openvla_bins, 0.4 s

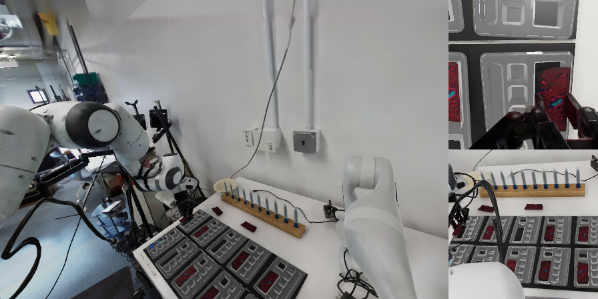R -191 341 932, 15 93 34, -70 -14 70, 28. Camera 644, -16 -93 -34

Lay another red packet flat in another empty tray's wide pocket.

128 128 129 128 128 128 0
